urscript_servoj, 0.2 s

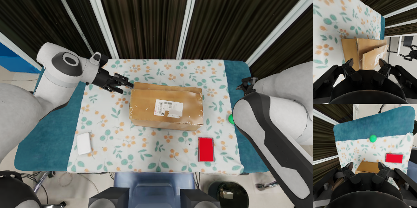R joints -4 -19 -6 -142 0 138 38, 485 -332 298, 26 -1 -96, -96 6 -26, 85. L joints 4 13 2 -117 -50 109 -8, 555 140 235, -6 -73 -68, -7 -68 73, 85. Camera 240 -1 850, 37 0 -93, 2 -100 1
servoj([-0.0655, -0.3357, -0.1066, -2.4817, -0.0040, 2.4109, 0.6716]) # right
rq_move(0) # right
servoj([0.0708, 0.2203, 0.0267, -2.0402, -0.8804, 1.9099, -0.1365]) # left
rq_move(0) # left

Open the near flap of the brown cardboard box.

servoj([0.0696, 0.2297, 0.0219, -2.0392, -0.9074, 1.9300, -0.1550]) # left
